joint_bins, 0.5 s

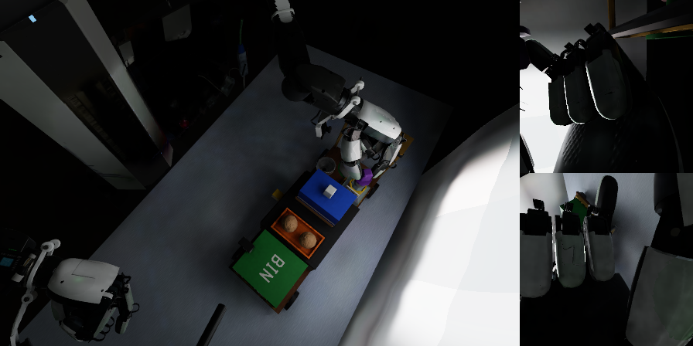R joints -77 -27 37 15 53 -114, 391 -328 148, 24 -24 -94, -71 -71 0, 46, tips 39 103 69, 40 32 75, 23 74 8, 39 72 -5, 53 72 -17. L joints 20 -67 75 -96 -52 100, 601 220 181, 65 -67 -36, 71 70 -3, 18, tips 31 -95 70, 31 -50 72, 20 -74 9, 32 -73 -5, 47 -73 -20. Camera 578 -108 717, -26 32 -91, 77 63 0

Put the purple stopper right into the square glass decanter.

128 128 128 128 128 128 135 128 128 128 128 128 128 128 128 128 128 128 128 128 128 128 133 126 131 131 129 121 1 128 128 128 128 128 128 128 128 128 128 128 128 128 128 128
